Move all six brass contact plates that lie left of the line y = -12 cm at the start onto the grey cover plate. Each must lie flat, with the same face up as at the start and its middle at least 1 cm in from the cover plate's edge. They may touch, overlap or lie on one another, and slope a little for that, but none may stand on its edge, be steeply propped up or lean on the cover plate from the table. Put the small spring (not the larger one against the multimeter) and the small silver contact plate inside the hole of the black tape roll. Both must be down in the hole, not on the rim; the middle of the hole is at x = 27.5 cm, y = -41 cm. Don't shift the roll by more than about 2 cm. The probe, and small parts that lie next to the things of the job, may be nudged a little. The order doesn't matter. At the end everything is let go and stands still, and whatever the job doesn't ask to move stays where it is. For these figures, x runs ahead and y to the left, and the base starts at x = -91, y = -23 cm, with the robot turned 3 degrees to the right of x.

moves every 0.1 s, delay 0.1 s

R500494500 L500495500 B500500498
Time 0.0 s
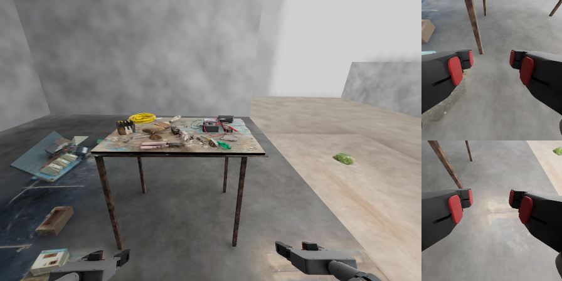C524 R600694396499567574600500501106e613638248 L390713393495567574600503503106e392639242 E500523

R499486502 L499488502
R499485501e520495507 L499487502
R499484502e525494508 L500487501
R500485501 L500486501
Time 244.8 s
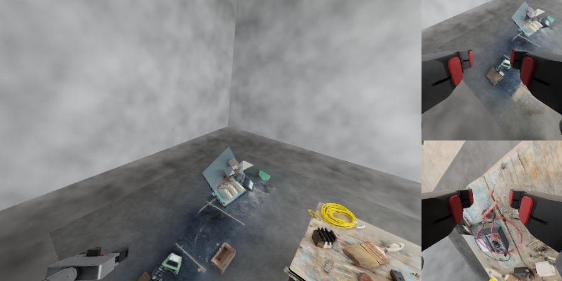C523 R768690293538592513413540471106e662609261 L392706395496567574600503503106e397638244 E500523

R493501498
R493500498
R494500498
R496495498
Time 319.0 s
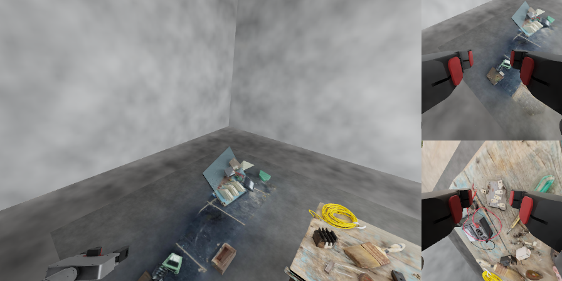C523 R747688291539591513412541475106e655620241 L392706395496567574600503503106e397638244 E500523

R512497493504509495500
R511498494504508495500
R511498494504508495500
R511498494504509495500
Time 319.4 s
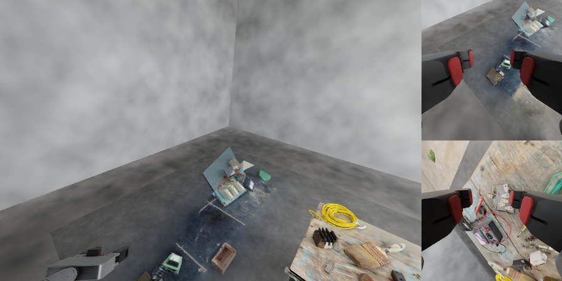C523 R752687288547587513413548489106e651624239 L392706395496567574600503503106e397638244 E500523

R511498494503508496500
R511498494504508496500
R512497494504509495500
R510498494504508495500
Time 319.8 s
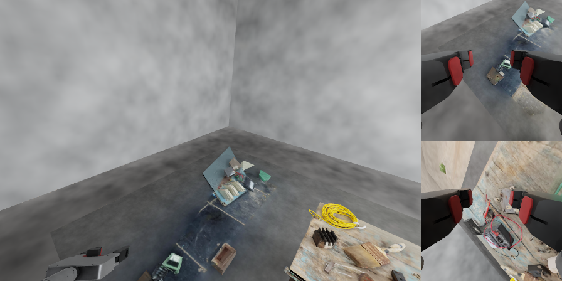C523 R757686286554583511416554503106e647626239 L392706395496567574600503503106e397638244 E500523

R507502498502504498500
R503506502
R501505502
R501504500
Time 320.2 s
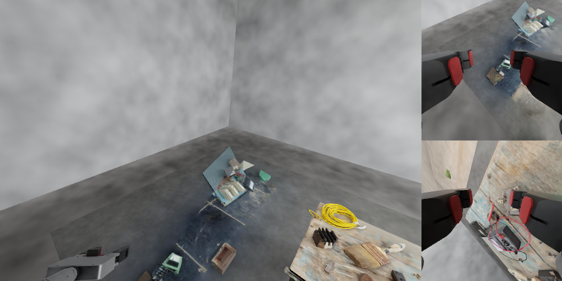C523 R760687285557581510418557509106e644628239 L392706395496567574600503503106e397638244 E500523

R498505500
R495505500
R497503503
R500501506
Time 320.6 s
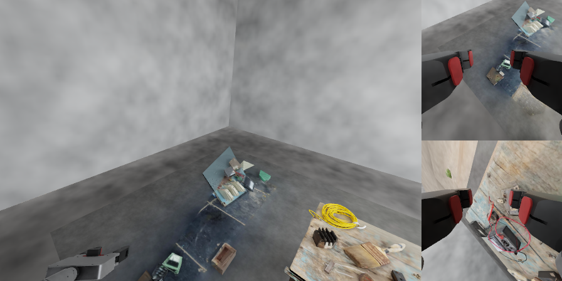C523 R760688285558581511419557509106e643628239 L392706395496567574600503503106e397638244 E500523

R501500507
R500501507
R502498504
R503495500
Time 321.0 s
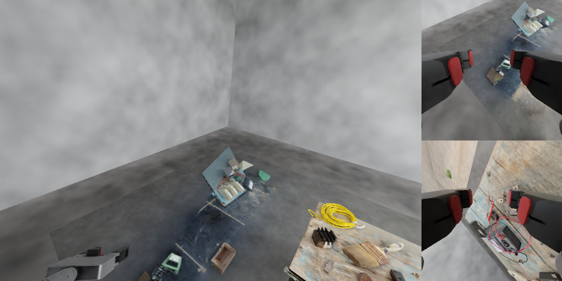C523 R760688287558581510419557509106e644628241 L392706395496567574600503503106e397638244 E500523

R503493500
R502492500
R503494505500495500500
R503498510501491500500
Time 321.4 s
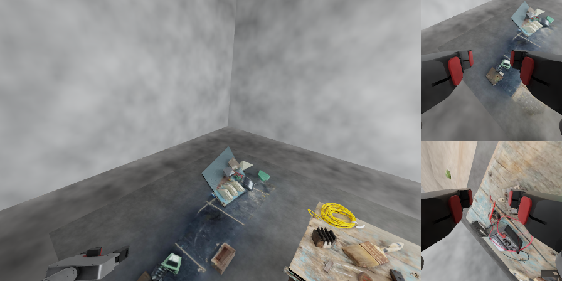C523 R760686288557581511418557508106e645627242 L392706395496567574600503503106e397638244 E500523

R503499511501490500500e502499494
R502499508500493500500
R503499507501494500500
R503500508501493500500
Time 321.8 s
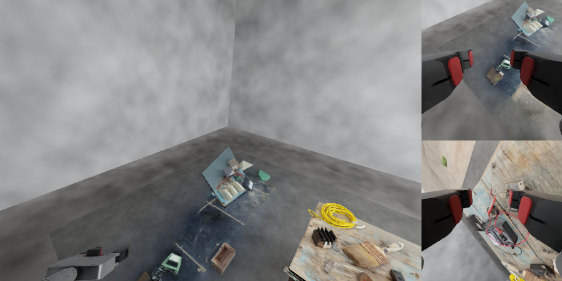C523 R762685293555581520418557498106e647626239 L392706395496567574600503503106e397638244 E500523

R502500508500494500500
R502500507500494500500
R502500506501494500500
R502500504501497500500
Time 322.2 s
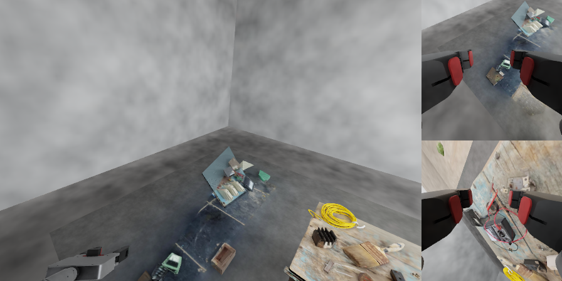C523 R762685296553581525418557491106e649625237 L392706395496567574600503503106e397638244 E500523

R502500503500497500500
R502499504500496500500
R501499505500496500500
R501500504500497500500
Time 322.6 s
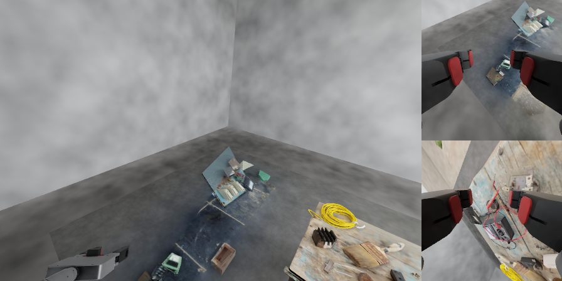C523 R763685298552581528419557487106e650624236 L392706395496567574600503503106e397638244 E500523

R501500503501497500500
R501499503501497500500
R502500504500497500500
R502500504500497500500
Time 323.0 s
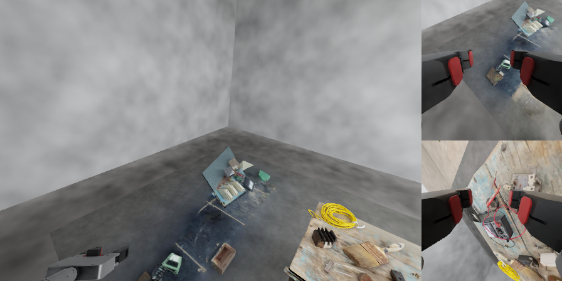C523 R764685299550581531419557483106e651623235 L392706395496567574600503503106e397638244 E500523

R501499503500497500500
R501499503500497500500
R501500503500497500500
R501500504500497500500
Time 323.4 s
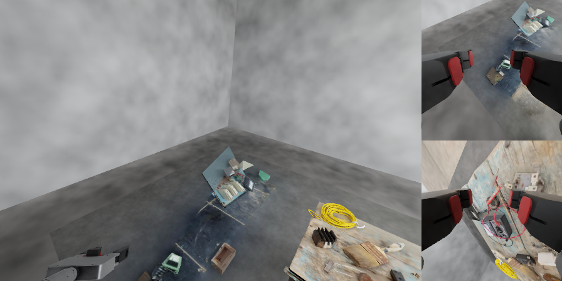C523 R764685300549581533420557480106e653622234 L392706395496567574600503503106e397638244 E500523

R502499504501497500500
R501500503501497500500
R501500501
hold
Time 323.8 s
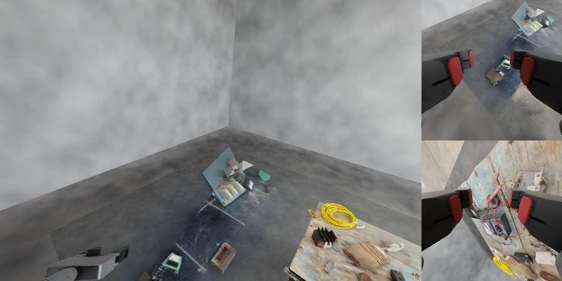C523 R765685302547580536421557477106e654621234 L392706395496567574600503503106e397638244 E500523

hold
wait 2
R504501499500501500500
R508503499500503500500
R509502499
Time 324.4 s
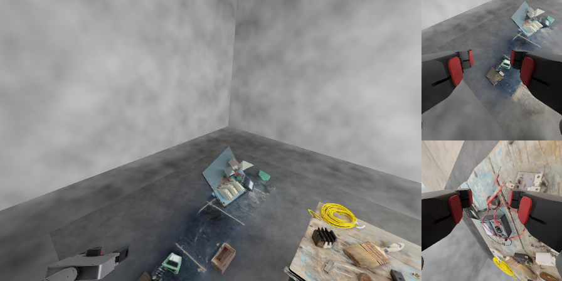C523 R766686301548581535421557478106e654621234 L392706395496567574600503503106e397638244 E500523

R509501499500502500500
R508502499
R507502499500502500500
R506501499
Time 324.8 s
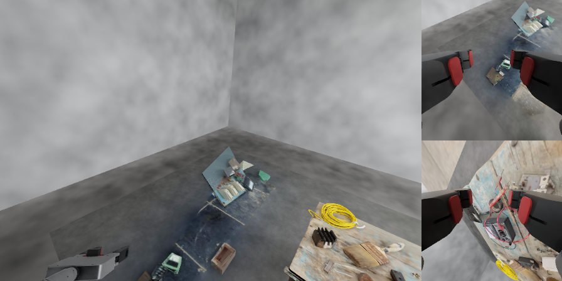C523 R769687301549581534420557480106e655620235 L392706395496567574600503503106e397638244 E500523

R504502500
R502503500
R501503500
R500502500
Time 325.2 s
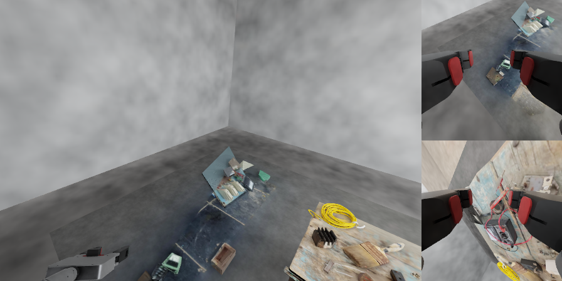C523 R771688301549581533420557481106e656619236 L392706395496567574600503503106e397638244 E500523

R498502499
R497503499
R497503499
R497501499
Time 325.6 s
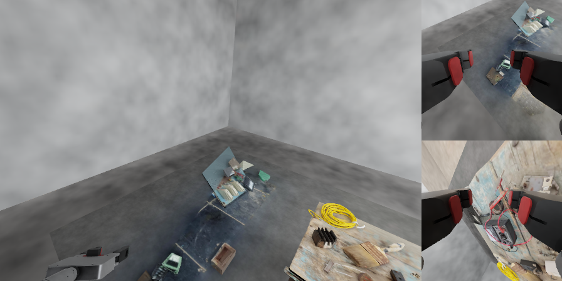C523 R770689301549580533420557481106e655620236 L392706395496567574600503503106e397638244 E500523

R496501499
R496501499
R496501499
R496500499
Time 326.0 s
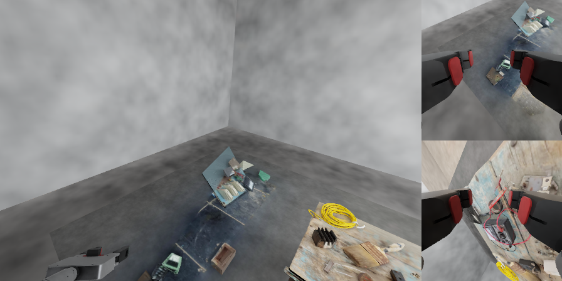C523 R769689301549580534420557480106e654621235 L392706395496567574600503503106e397638244 E500523

R496500499
R496501499
R496501499
R498500499
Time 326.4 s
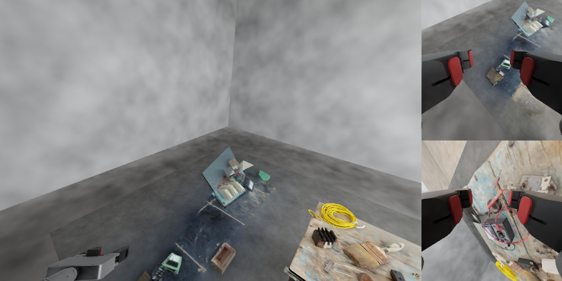C523 R767688300550580534421557480106e653622235 L392706395496567574600503503106e397638244 E500523

hold
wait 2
R503498499500502500500
R506495499501503500500
R509497503
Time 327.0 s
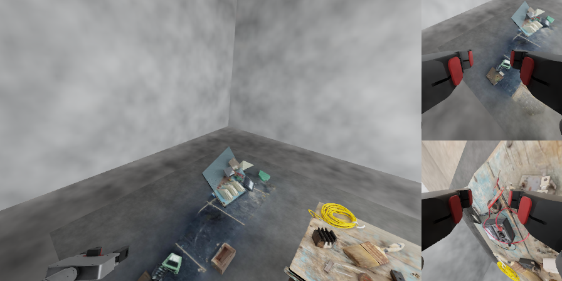C523 R768688300550580533420557483106e653622235 L392706395496567574600503503106e397638244 E500523

R510499506
R507501505
R504503502
R499505500
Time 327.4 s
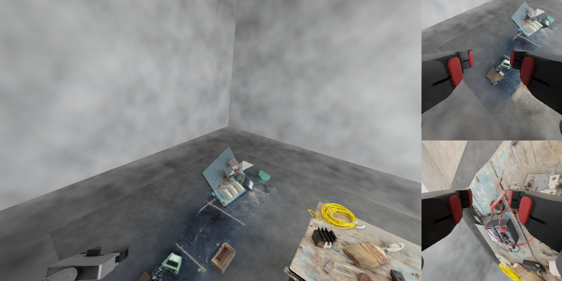C523 R771689301550580533419557484106e655620237 L392706395496567574600503503106e397638244 E500523

R496505499
R498503493
R500501488
R501501489
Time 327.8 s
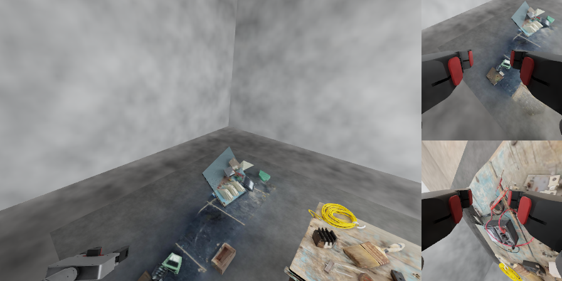C523 R771689299551580533420558484106e654621235 L392706395496567574600503503106e397638244 E500523

R501501489
R501500487
R501500486
R500501489
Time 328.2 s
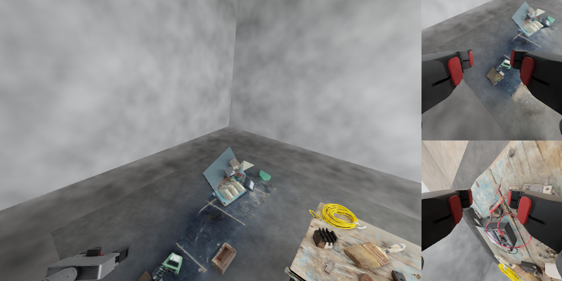C523 R771689294551580533420558484106e654621232 L392706395496567574600503503106e397638244 E500523

R501501489
R501501487
R501500486
R501500489
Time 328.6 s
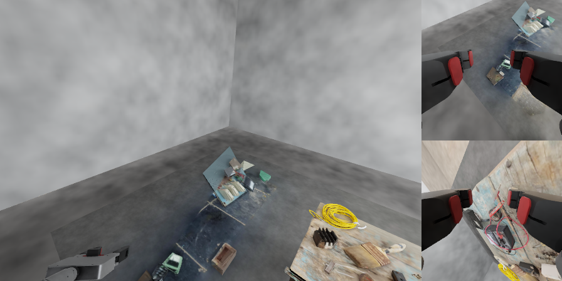C523 R772689289551580533420558484106e653621229 L392706395496567574600503503106e397638244 E500523

R501501489
R500500487
R500500488
R500501491
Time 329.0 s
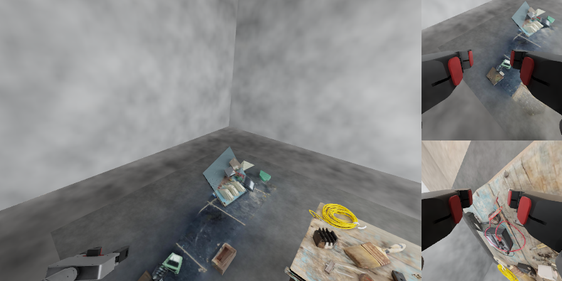C523 R772690283551580533420558484106e653621226 L392706395496567574600503503106e397638244 E500523

R502498496
R503495500
R503493501
R502491500e506493494
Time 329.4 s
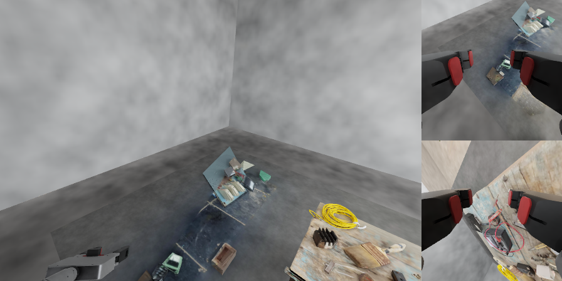C523 R773689282550580533420557483106e653620225 L392706395496567574600503503106e397638244 E500523

R500493502500499500500e505493492
R499496504500497500500
R498497505500496500500
R498497505499497500500
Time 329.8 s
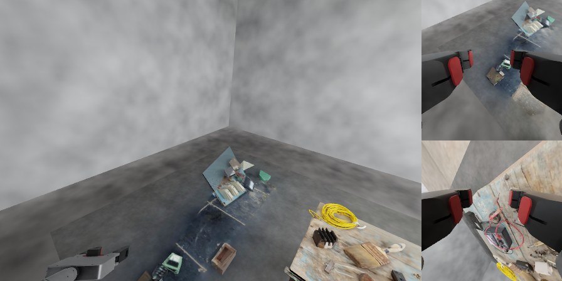C523 R772687284549580534420557480106e655618223 L392706395496567574600503503106e397638244 E500523

R499498504499497500500
R499498503
R499498504500498500500
R499498504500497500500
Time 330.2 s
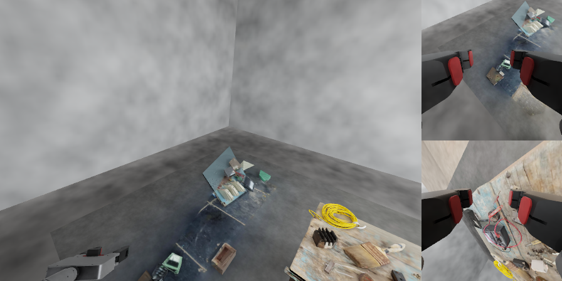C523 R772686285548581535421557477106e656617223 L392706395496567574600503503106e397638244 E500523

R499498503500497499500
R499498503499498499500
R499498503499498500500
R499498504500497500500e504494495
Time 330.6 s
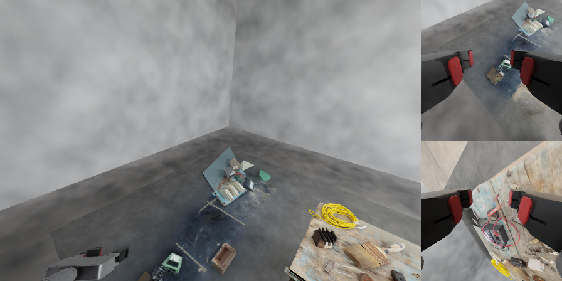C523 R771686286547581536422557474106e657616222 L392706395496567574600503503106e397638244 E500523

R500498503e503495494
R499499502500498500500
R499499503
R500498502499498500500
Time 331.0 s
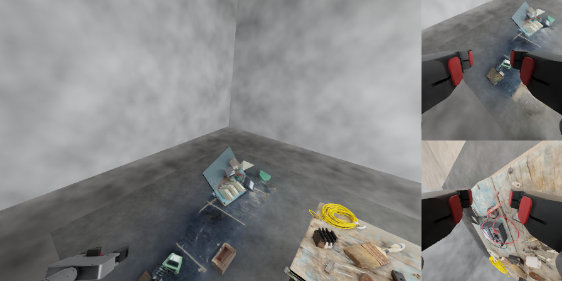C523 R771685288545581538423557471106e658615221 L392706395496567574600503503106e397638244 E500523

hold
hold
hold
hold
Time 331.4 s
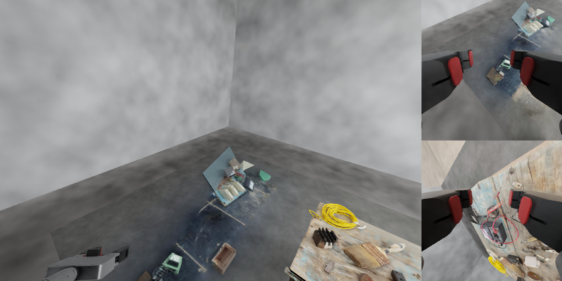C523 R771684288545581538423557470106e659614221 L392706395496567574600503503106e397638244 E500523

R504503498500504500500
R509506496500507500500
R511506496499508499500
R511506496499508499500
R508505497500506500500
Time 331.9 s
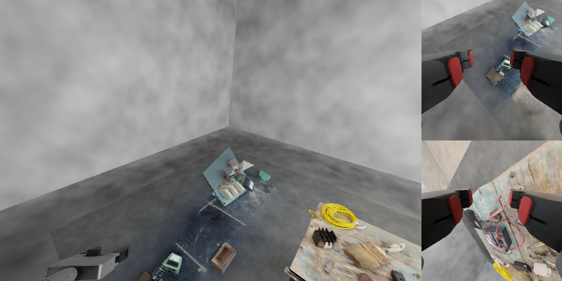C523 R775687286550581532421557478106e658615224 L392706395496567574600503503106e397638244 E500523

R505503498500503500500
R503501499499502500500
R502502499
R500505500
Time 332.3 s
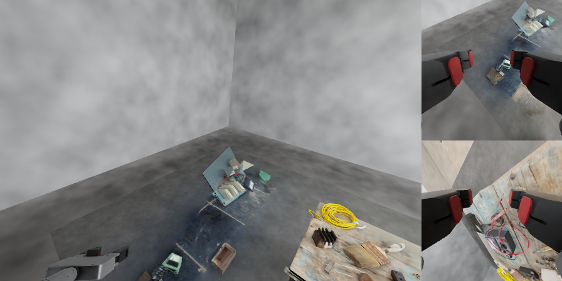C523 R776688286550581530420557481106e658616226 L392706395496567574600503503106e397638244 E500523

R497506499
R496506498
R492504495500493500500
R489501493500486500500
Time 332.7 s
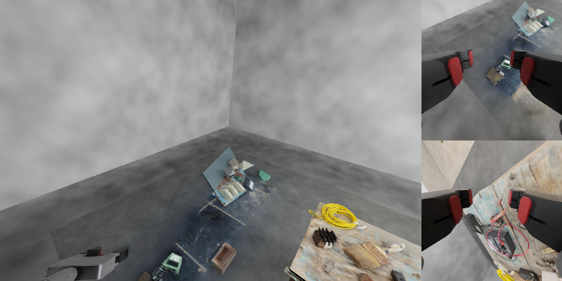C523 R775689286551581531421558479106e657616225 L392706395496567574600503503106e397638244 E500523

R488501495500485500500
R489501498500485500500
R488500500500484501500
R486500500500483501500
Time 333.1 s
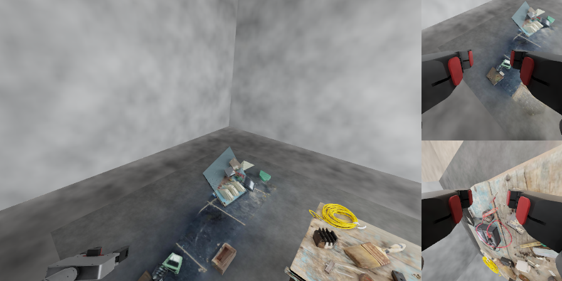C523 R771690284542581541428558462106e658613217 L392706395496567574600503503106e397638244 E500523

R486500500501484500500
R488499500501485500500
R487500500500485501500e514477491
R486500500500485501500e515475492
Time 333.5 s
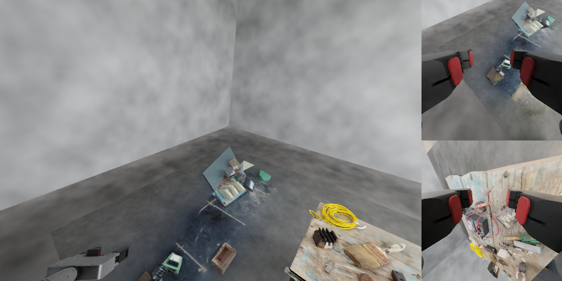C523 R764690284529581551441557443106e663606213 L392706395496567574600503503106e397638244 E500523

R487499498500489500500
R487499497500493500500
R486500496500494500500
R485500496500494500500e500492488
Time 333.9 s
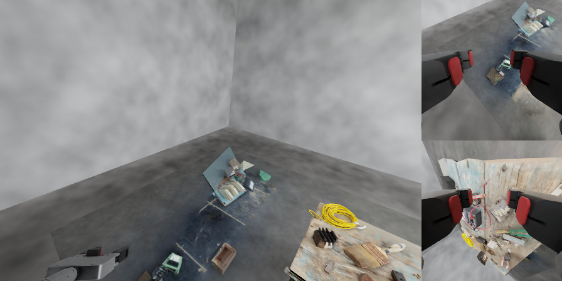C523 R759690283523581555449558436106e666601211 L392706395496567574600503503106e397638244 E500523

R486501496500494501500e501489488
R486501496500497501500
R487500495
R485501494
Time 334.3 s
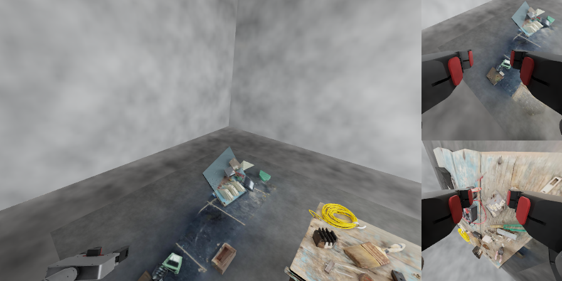C523 R753690282519581556453558433106e664599205 L392706395496567574600503503106e397638244 E500523

R486501493e490498480
R488502494e492494480
R488501494
R487500494
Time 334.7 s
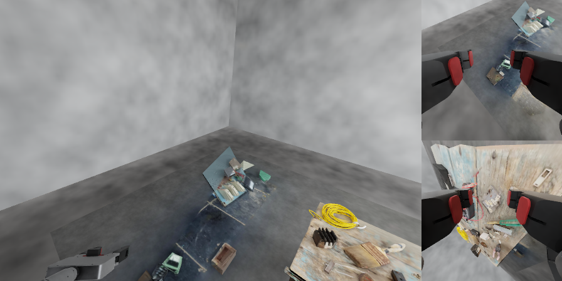C523 R748690280519581556453557433106e660600199 L392706395496567574600503503106e397638244 E500523

R486501493
R487501493e490494483
R490501494e494490484
R490501493
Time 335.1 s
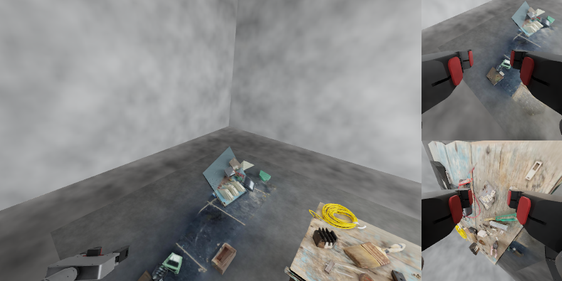C523 R743690277519581556453557433106e656599193 L392706395496567574600503503106e397638244 E500523

R489501493
R488501492
R488501492e491491484
R490501493e493488485
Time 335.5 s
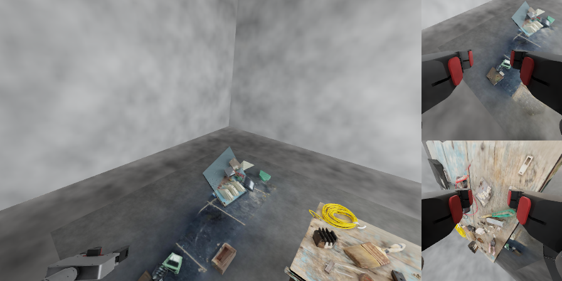C523 R739690275519581556453557433106e652599189 L392706395496567574600503503106e397638244 E500523

R491501492
R491500493
R492500493
R495501495e498489491
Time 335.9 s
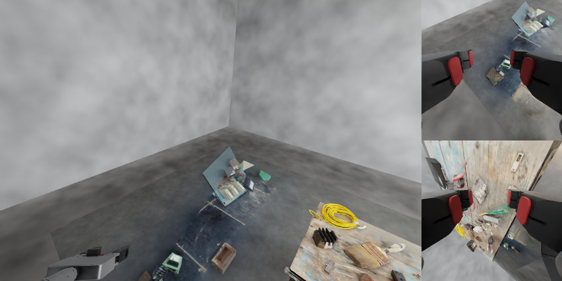C523 R735690272519581556453557433106e650596184 L392706395496567574600503503106e397638244 E500523

R498498498e502485492
R500495499
R500493500
R500492501
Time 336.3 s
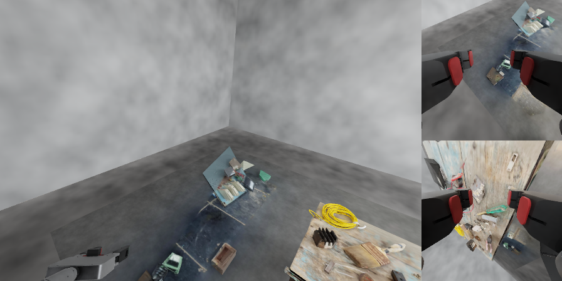C523 R734689270518581555452557433106e649592182 L392706395496567574600503503106e397638244 E500523

R502495502500501500500e502488496
R503497504500503500500e502487495
R503498504500503500500
R503499503500503500500
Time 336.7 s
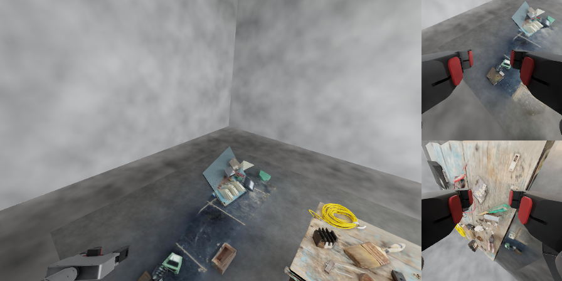C523 R734687271520581555450557434106e650588181 L392706395496567574600503503106e397638244 E500523

R502499503
R502499503500502500500
R502499503500503500500e501491496
R502499503500503499500e501490496
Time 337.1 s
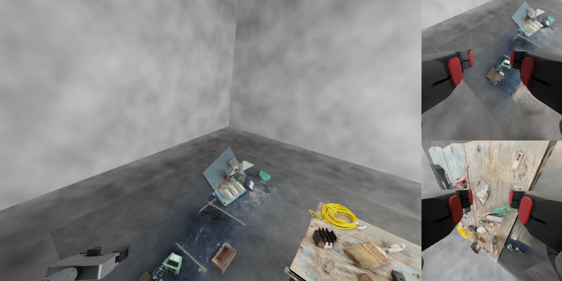C523 R736687272522581554447557436106e650588180 L392706395496567574600503503106e397638244 E500523

R502499502500503499500
R503499502
R503499502500502500500
R502498503500503500500
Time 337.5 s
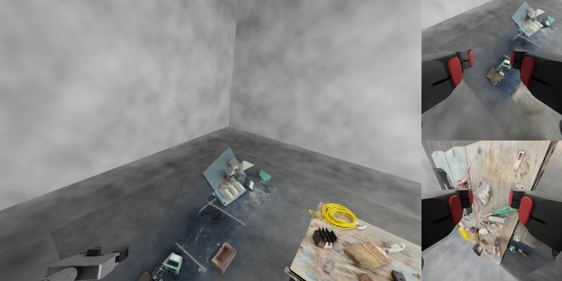C523 R736686273525581553445557439106e650585179 L392706395496567574600503503106e397638244 E500523

R502499503500503500500
R502499502
hold
hold
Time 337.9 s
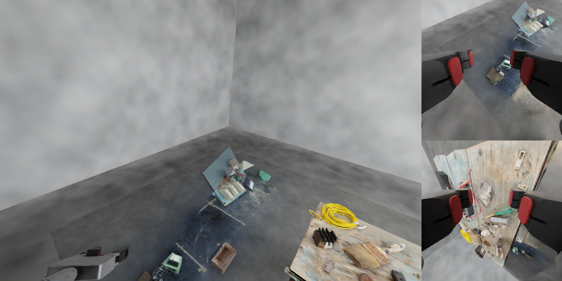C523 R737686274526581553443557441106e650585179 L392706395496567574600503503106e397638244 E500523

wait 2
R503503497500502500500
R506506494500504500500
R507506494500505500500
R503503497
